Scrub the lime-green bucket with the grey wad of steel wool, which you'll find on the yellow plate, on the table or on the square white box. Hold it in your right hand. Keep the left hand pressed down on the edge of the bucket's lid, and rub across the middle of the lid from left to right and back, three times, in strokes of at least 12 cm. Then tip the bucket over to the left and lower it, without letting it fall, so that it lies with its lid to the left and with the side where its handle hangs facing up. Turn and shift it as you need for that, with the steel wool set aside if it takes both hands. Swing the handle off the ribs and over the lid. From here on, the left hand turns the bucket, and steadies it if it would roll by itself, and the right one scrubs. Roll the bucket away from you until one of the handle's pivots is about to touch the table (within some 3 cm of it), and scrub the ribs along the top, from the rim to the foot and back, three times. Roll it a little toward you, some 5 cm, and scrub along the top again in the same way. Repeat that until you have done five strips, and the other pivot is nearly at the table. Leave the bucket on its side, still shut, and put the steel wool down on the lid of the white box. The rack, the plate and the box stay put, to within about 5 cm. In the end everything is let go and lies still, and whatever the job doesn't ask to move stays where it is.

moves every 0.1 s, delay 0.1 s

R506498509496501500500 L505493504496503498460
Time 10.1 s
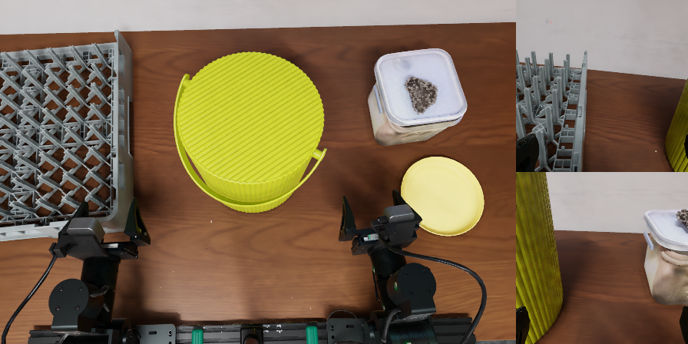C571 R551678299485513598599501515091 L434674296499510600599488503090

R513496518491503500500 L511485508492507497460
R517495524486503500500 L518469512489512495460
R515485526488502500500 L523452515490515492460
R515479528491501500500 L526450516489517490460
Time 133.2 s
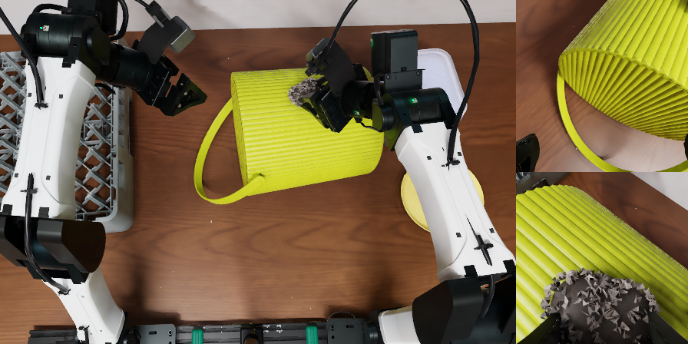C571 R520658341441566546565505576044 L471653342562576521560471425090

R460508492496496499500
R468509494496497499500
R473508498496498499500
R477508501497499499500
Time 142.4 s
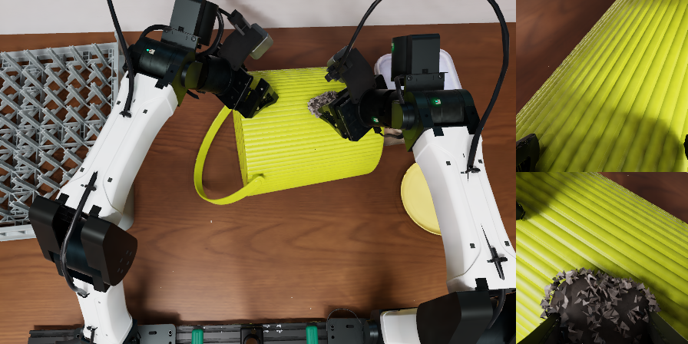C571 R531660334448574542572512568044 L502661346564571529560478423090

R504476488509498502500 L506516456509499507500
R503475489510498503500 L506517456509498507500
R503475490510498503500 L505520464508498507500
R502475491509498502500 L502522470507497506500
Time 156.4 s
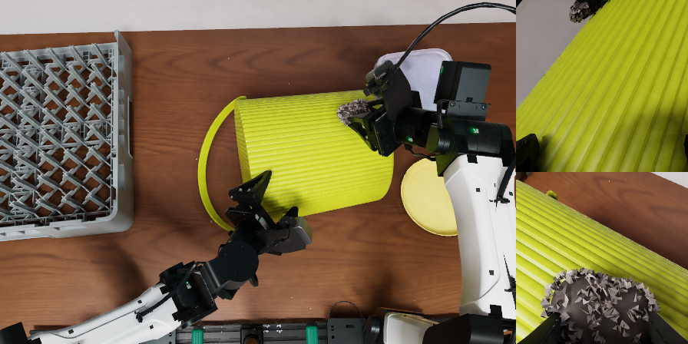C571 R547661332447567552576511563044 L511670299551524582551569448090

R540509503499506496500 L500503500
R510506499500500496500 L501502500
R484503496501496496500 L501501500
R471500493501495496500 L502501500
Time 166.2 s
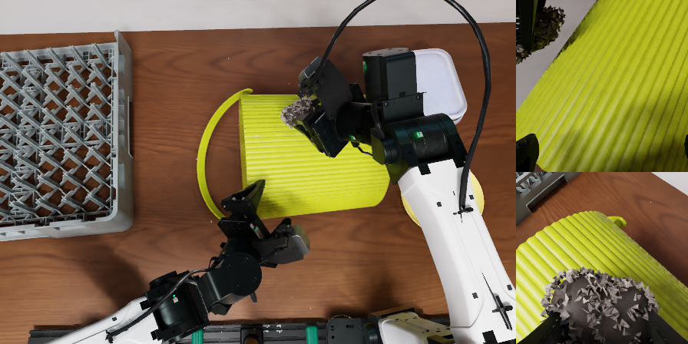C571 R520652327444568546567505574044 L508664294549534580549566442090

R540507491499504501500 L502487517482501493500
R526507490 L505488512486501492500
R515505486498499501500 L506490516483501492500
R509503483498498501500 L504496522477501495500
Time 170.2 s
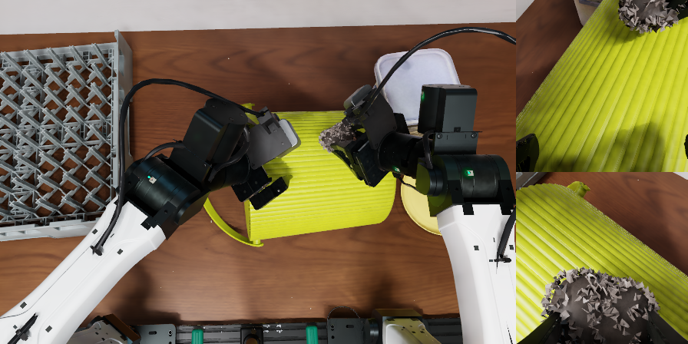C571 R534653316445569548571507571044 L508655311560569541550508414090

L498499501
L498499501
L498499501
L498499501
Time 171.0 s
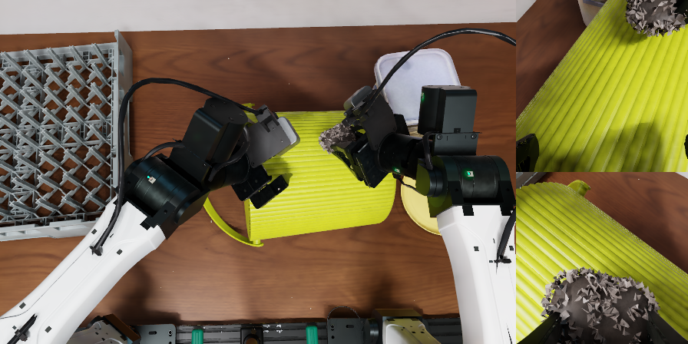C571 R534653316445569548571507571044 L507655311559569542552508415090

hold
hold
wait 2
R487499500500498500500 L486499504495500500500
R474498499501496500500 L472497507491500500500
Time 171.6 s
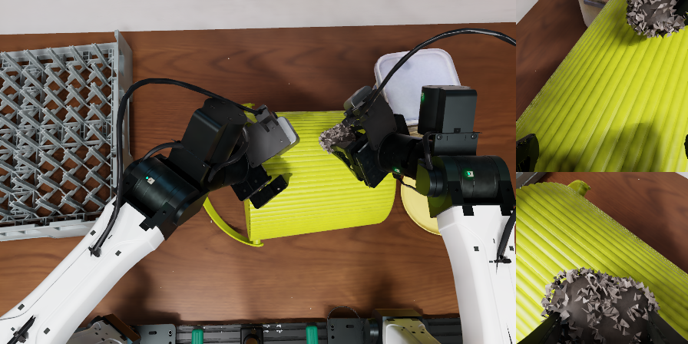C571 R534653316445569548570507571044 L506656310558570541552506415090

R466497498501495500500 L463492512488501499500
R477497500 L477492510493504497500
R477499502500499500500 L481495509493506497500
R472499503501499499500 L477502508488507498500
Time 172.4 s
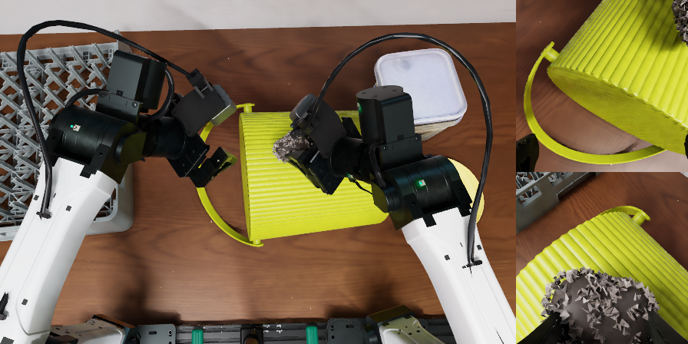C571 R513652312439567542559504580044 L483651315556579525556486418090

R461514505499497499500 L467502516487505497500
R474513505 L480503515493506496500
R486518506498502499500 L494504511498506495500
R493521507499503499500 L503504505500506495500
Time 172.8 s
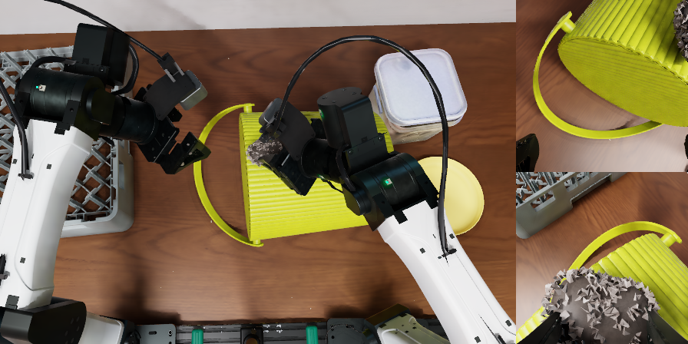C571 R503655312436567539555504584044 L474651317557581516555477420090

R510520506498505499500 L503504504499504496500
R527515506497507499500 L502505504498503497500
R539514505497509498500 L502505505498502497500
R545516505496509497500 L502506504498502498500
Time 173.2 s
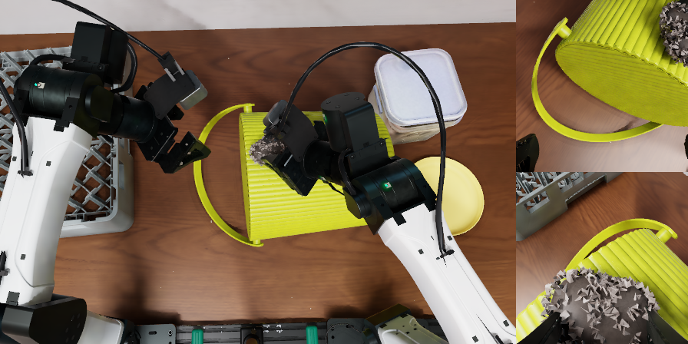C571 R509657314437565542559505580044 L474651318559580515552477418090

R545515503497508497500 L501504502
R545515503497507498500 L501502501
R532514502497505498500
R532514502497504498500
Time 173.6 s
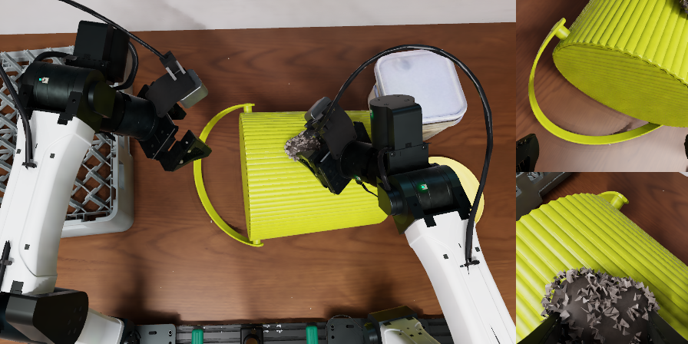C571 R523658315441566547567506574044 L475652318560579513551475418090

R536514502497505498500
R544514502497507498500
R532513501497504497500
R532513501498504497500
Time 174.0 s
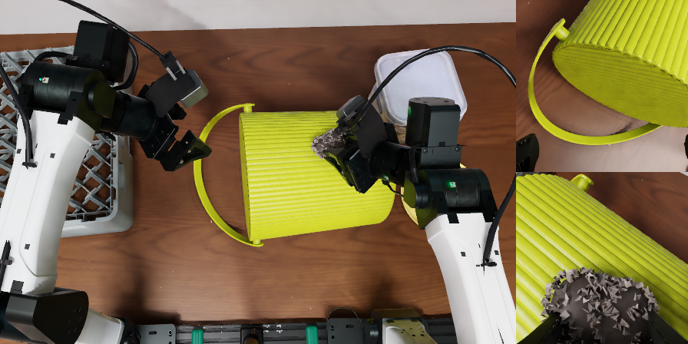C571 R534659316445566550572507569044 L475652318560579513551475418090

R536513502498505498500
R544514503497507498500
R531513503497504498500
R531512504497503499500
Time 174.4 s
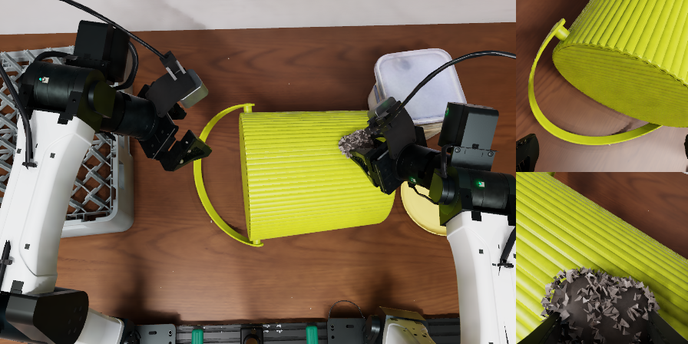C571 R546661317448566554576507564044 L475652318560579513551475418090

R537513505497504498500
R547513506497506498500
R536512506497505497500
R507509504498500496500
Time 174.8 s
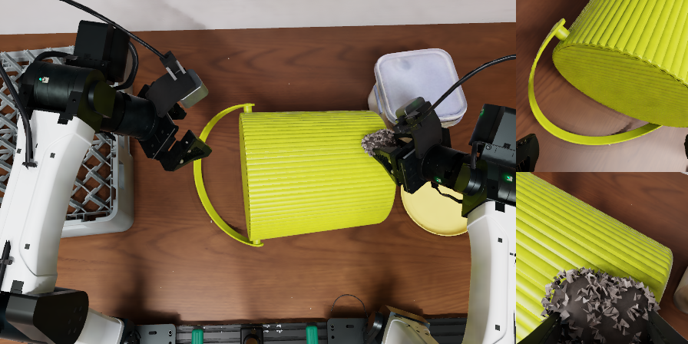C571 R557662318450565556579509560044 L475652318560579513551475418090

R481507501498496496500
R467506499497495496500
R472507499496496498500
R472507499496498499500
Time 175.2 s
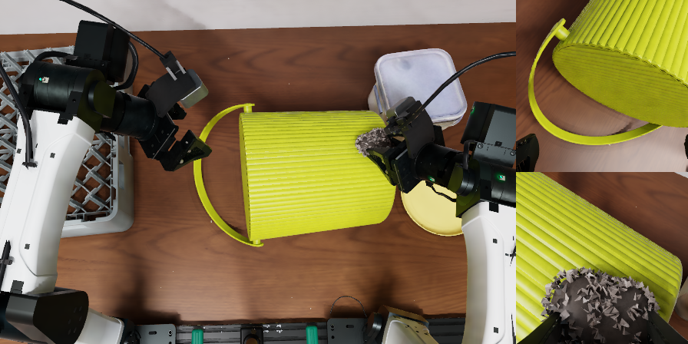C571 R548661317448566553575506566044 L475652318560579513551475418090

R469507500496498499500
R460506498496496499500
R472507499496499500500
R473508499496500500500
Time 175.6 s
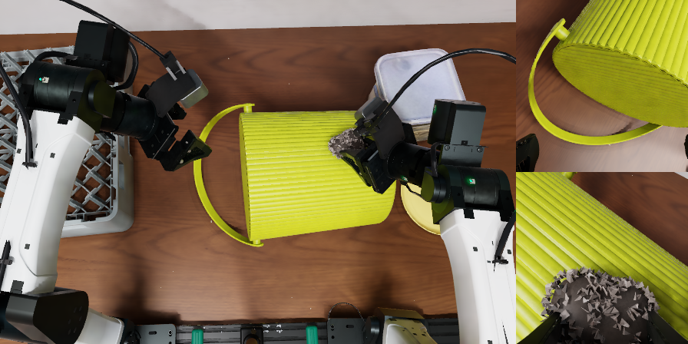C571 R536660316444566550569504572044 L475652318560579513551475418090

R469507499496499499500
R460507498496497499500
R472508499496499499500
R472508500495500499500
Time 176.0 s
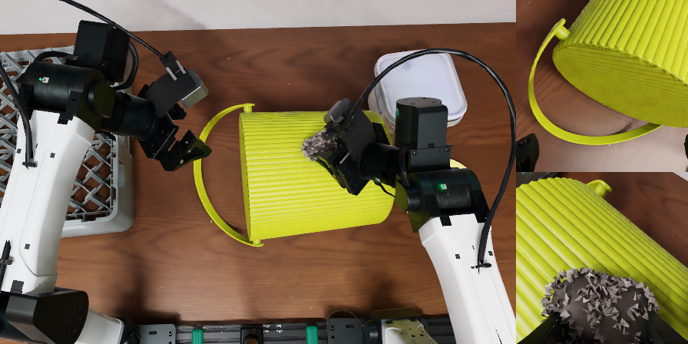C571 R525659315441565547564504577044 L475652318560579513551475418090

R468508501496499498500
R460507501496497498500
R470508503495499498500
R470508504495499498500
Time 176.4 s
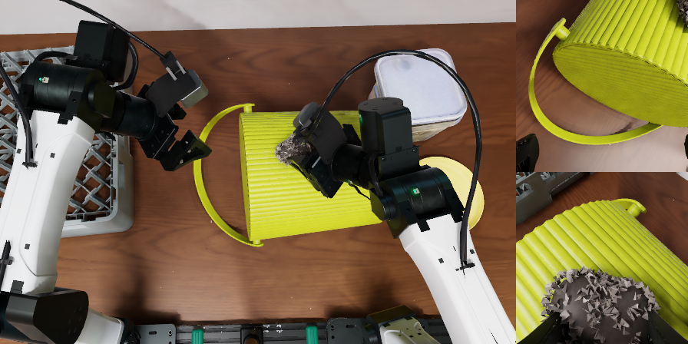C571 R513657313438565543559503580044 L475652318560579513551475418090

R466508504496498498500
R458507503497496498500
R469508504496498498500
R498511506496504498500
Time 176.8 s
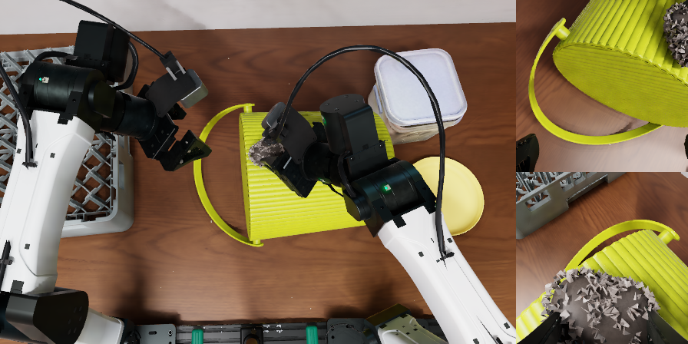C571 R502656312435565539554503584044 L475652318560579513551475418090

R524514508496508498500
R538515507496510498500
R535514505496508498500
R535514503496507497500
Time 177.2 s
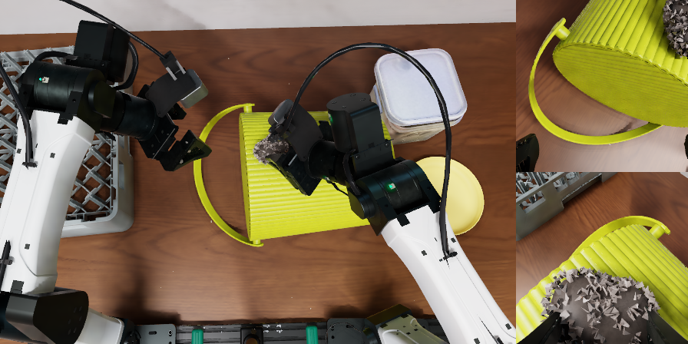C571 R510657314438565543560505580044 L475652318560579513551475418090

R537515503497506498500
R544515504497507497500
R533514502497505497500
R533514502497505497500
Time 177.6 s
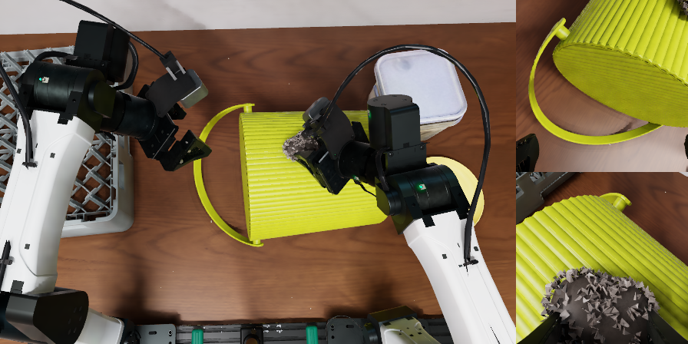C571 R522658315441566547566506575044 L475652318560579513551475418090

R537514502497505498500
R544514503497507498500
R533513502498504498500
R532513501498504498500
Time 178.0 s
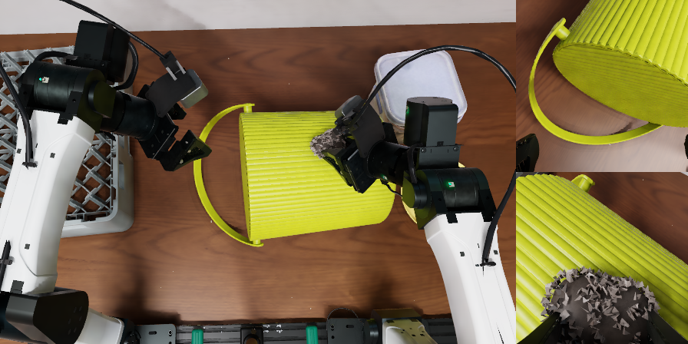C571 R534659316445566550571507570044 L475652318560579513551475418090

R536514501497505498500
R544514502497506498500
R533513502497504498500
R533513504497503498500
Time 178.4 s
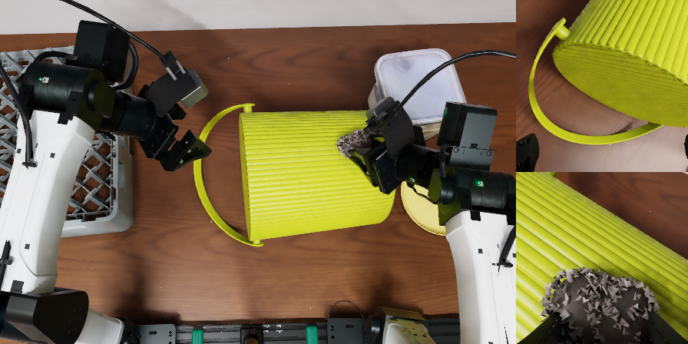C571 R546661317448566554576507565044 L475652318560579513551475418090

R537513505497505498500
R546512506497507498500
R537512505497505497500
R508509504498500496500
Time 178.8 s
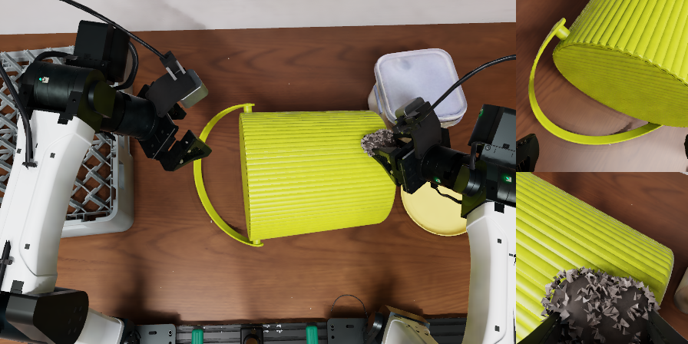C571 R557662318450566556580509560044 L475652318560579513551475418090

R482507502498496496500
R467506500497495497500
R472507499496496498500
R472507499496498499500
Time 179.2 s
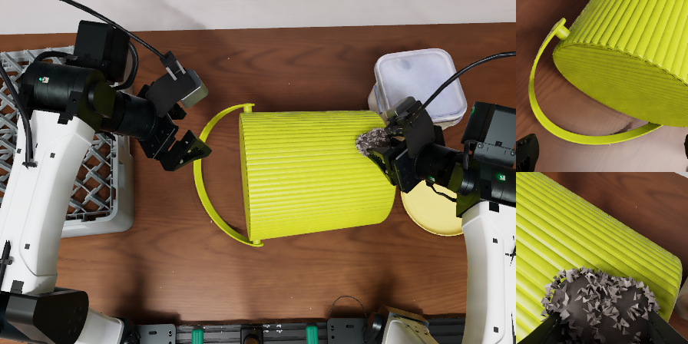C571 R548661317447566553575506566044 L475652318560579513551475418090

R469507499496498499500
R460506498496496499500
R472507499496499499500
R473508500496500499500
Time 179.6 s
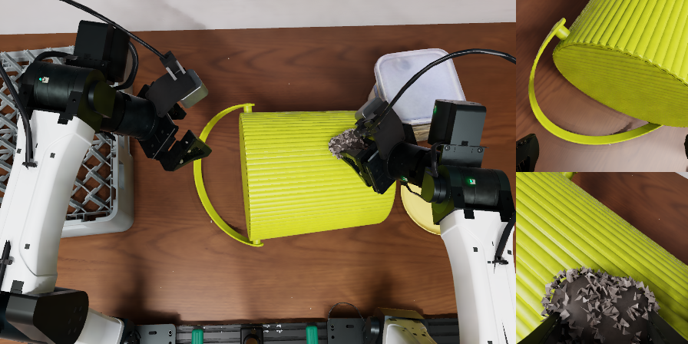C571 R536660316444566550569504572044 L475652318560579513551475418090

R469507499496499499500
R461507498496497499500
R472508499496499499500
R472508500496499499500
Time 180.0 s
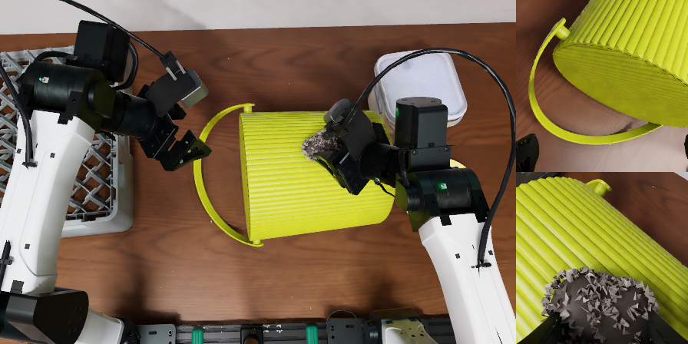C571 R525659315441566547564503577044 L475652318560579513551475418090

R468508501496499499500
R461507501496497499500
R470508503495499498500
R475507504495500498500
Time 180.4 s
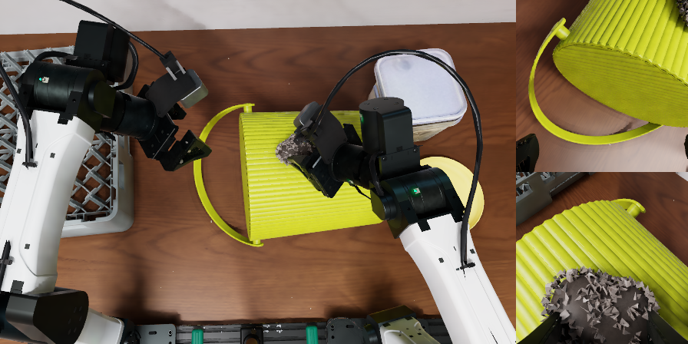C571 R514657313438565543559503580044 L475652318560579513551475418090

R478507505496500498500
R478506505496500498500
R480506505497500498500
R483506505497501498500
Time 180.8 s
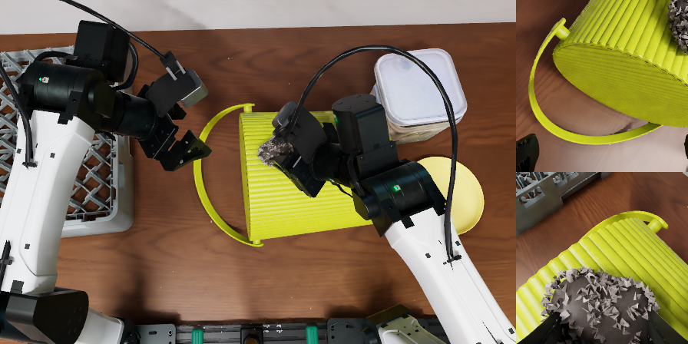C571 R507657312437566541557503582044 L475652318560579513551475418090

R486506505497501498500
R488505506497501499500
R488505506
R488504506498500499500
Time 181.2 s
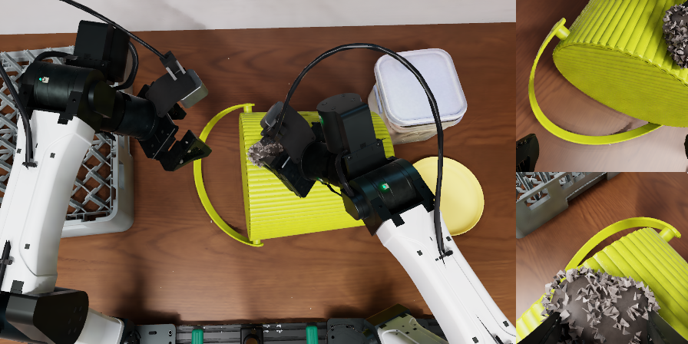C571 R504657312437566540556504583044 L475652318560579513551475418090

R487504505
R489504506
R492504506
R494504506
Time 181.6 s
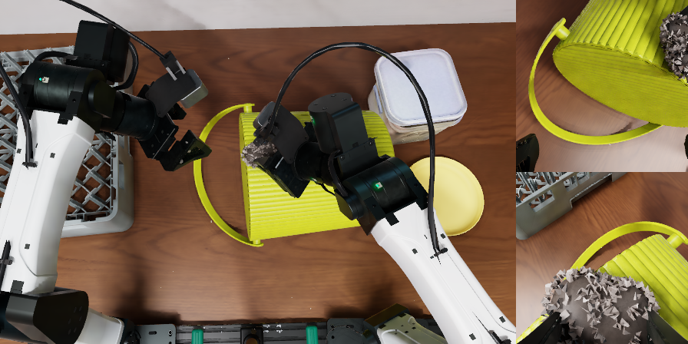C571 R501657312436567539555504584044 L475652318560579513551475418090

R495504507
R496504507
R496504506
R497504505
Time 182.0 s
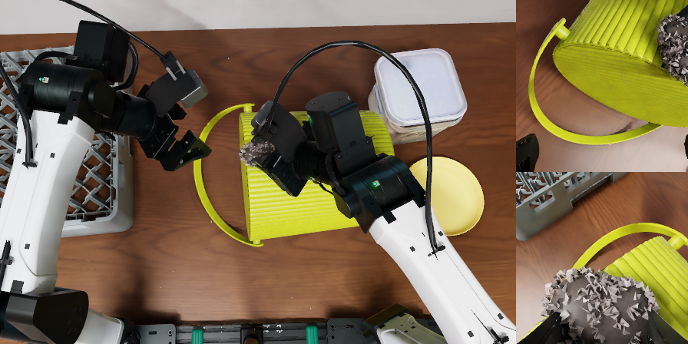C571 R501657312436567539555504583044 L475652318560579513551475418090

R499504504
R500504503
R501504501
R501503501
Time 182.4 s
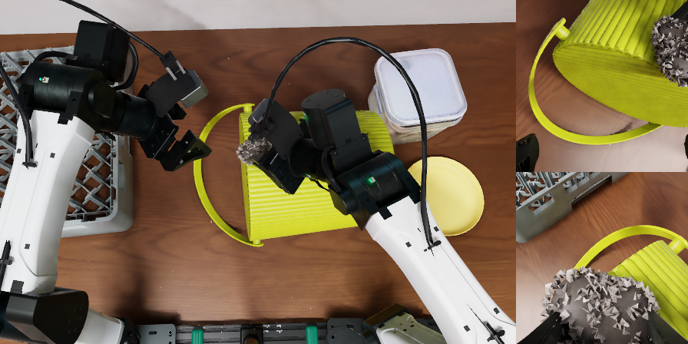C571 R500657313436567539555505583044 L475652318560579513551475418090

R501503500
R501503500
R501503500
R501503500
R501502500
R501502500
R501502500
R501502500
R501502500
R514505501499502499500
R526507501499504499500
R536510500499505499500
R542512499499506499500
R544513498498506499500
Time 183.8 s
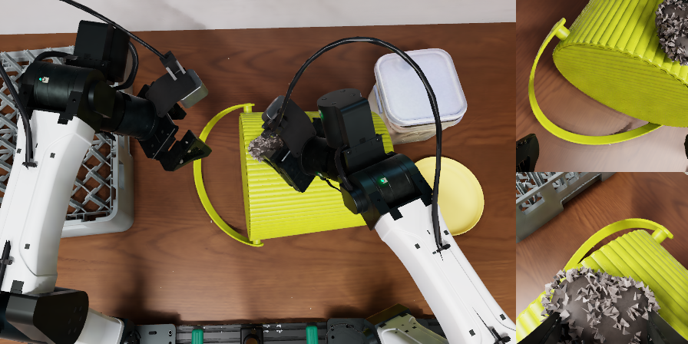C571 R508657315438566543560505579044 L475652318560579513551475418090

R546514497498506499500
R547513497498506498500
R534512494497503498500
R534512494497503498500
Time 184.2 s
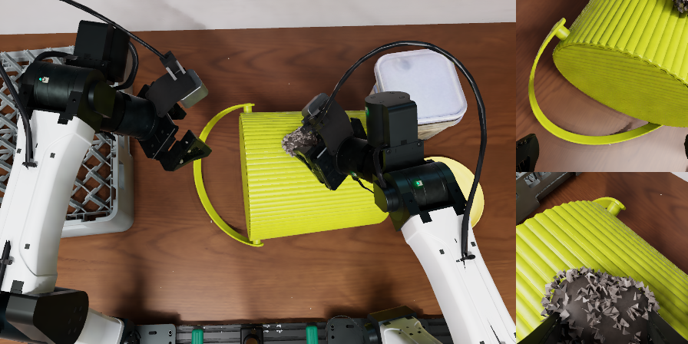C571 R522658317442566548567505574044 L475652318560579513551475418090

R538512495497503499500
R545512496498505499500
R533511494498503498500
R533511494498503498500
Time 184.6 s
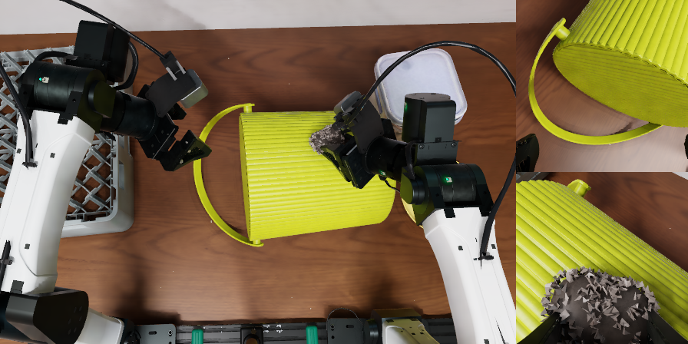C571 R533660318444566551572507569044 L475652318560579513551475418090

R538511494498504498500
R545511496498506498500
R533511496498503498500
R533511497498503498500
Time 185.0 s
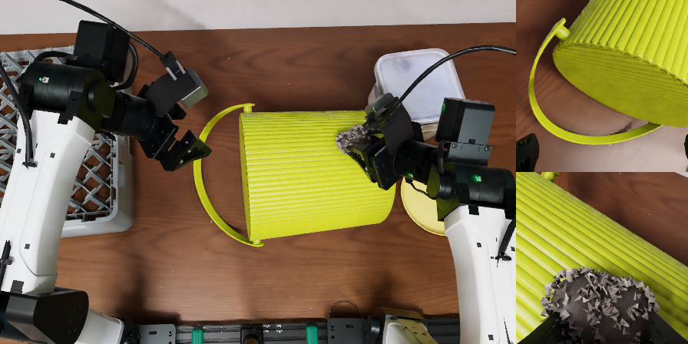C571 R545661318447566554576508565044 L475652318560579513551475418090

R539510498498504497500
R547510499498507497500
R537510499498505496500
R507508497499500495500
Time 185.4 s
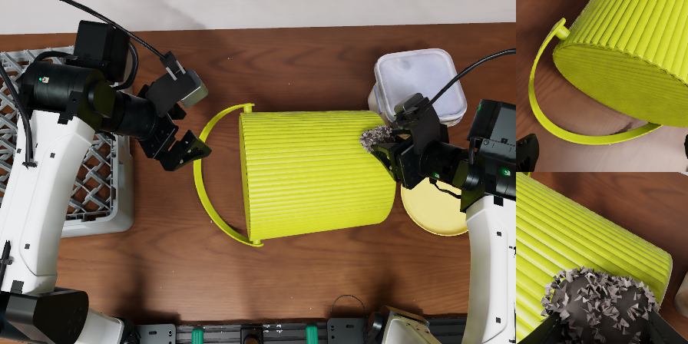C571 R556662319449565556579510560044 L475652318560579513551475418090

R482506495499496495500
R468504493499494495500
R469504491498495498500
R466505490497495501500
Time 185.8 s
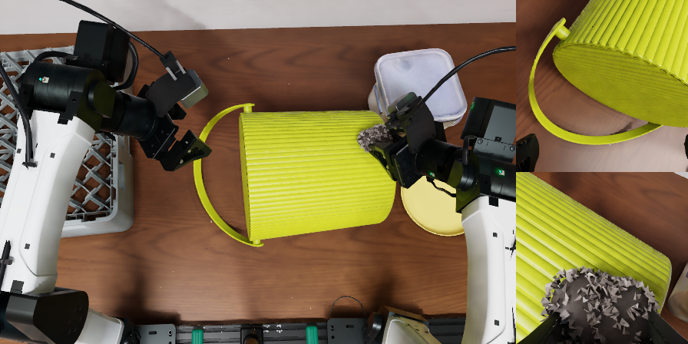C571 R550661319450567555576504565044 L475652318560579513551475418090

R462505491496495502500
R454503490497494502500
R464505490496496503500
R465506489495496503500
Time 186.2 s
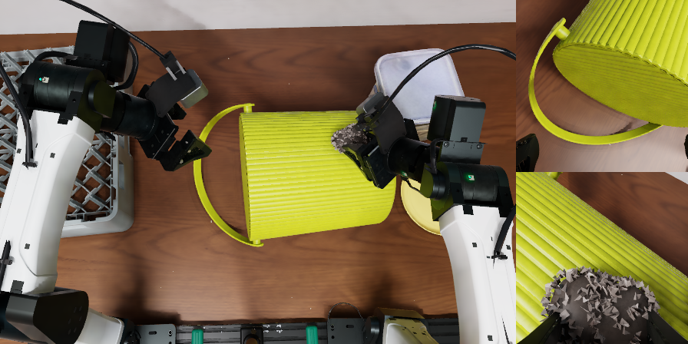C571 R538660318448567553572502570044 L475652318560579513551475418090

R462505489495495502500
R454504488496493502500
R465505489495495502500
R465505490495495502500
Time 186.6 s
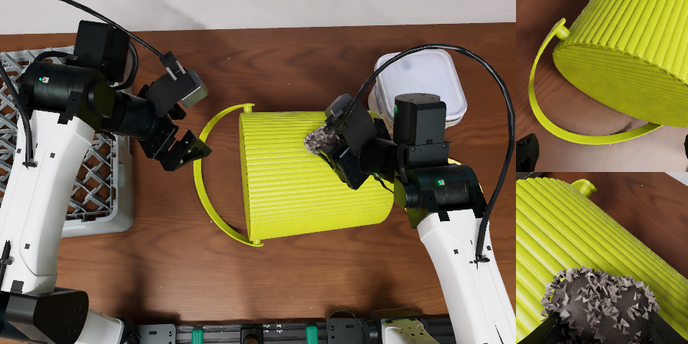C571 R526659317445567550567501574044 L475652318560579513551475418090

R461504491495494502500
R453502490496492502500
R465502491496494502500
R465503492496494502500
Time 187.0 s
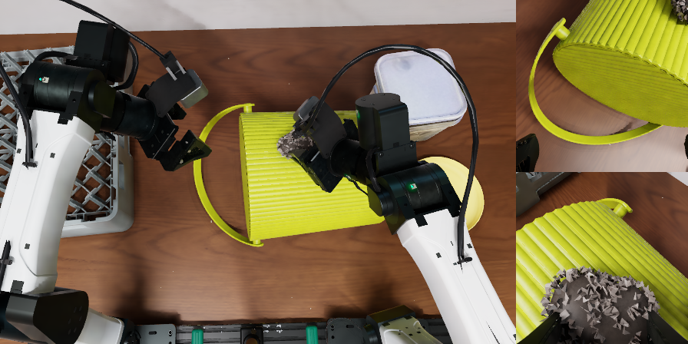C571 R514658316442566547563500578044 L475652318560579513551475418090

R461503492496494502500
R453501491496492502500
R465503491495494502500
R492496493495498502500 L514502501
